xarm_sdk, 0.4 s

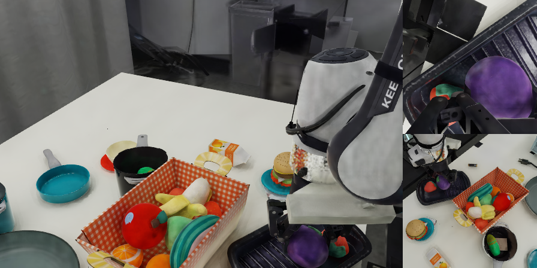R 326 -123 46, -1 1 -100, 92 39 -1, 64. Camera 298 379 556, 35 -78 -52, -91 -40 0
arm.set_servo_cartesian([326.2, -123.1, 45.6, -179.6, -0.6, 112.8])
arm.set_gripper_position(613)

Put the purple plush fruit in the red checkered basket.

arm.set_servo_cartesian([357.8, -104.1, 133.6, -179.9, -0.3, 130.9])
arm.set_gripper_position(227)
